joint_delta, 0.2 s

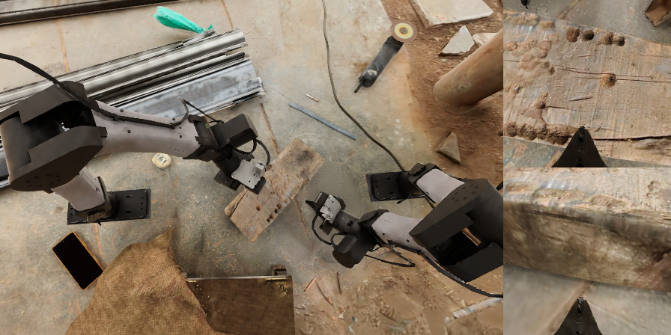R joints 128 121 23 24 54 66, -26 -148 65, 56 62 -55, 78 -63 8, 0. L joints -71 107 54 -17 35 50, 28 36 148, -45 -45 -77, -77 63 9, 0. Camera -88 65 828, 24 -6 -97, -8 -100 4

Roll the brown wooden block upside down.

R522563528598604490500 L525549529561521510500
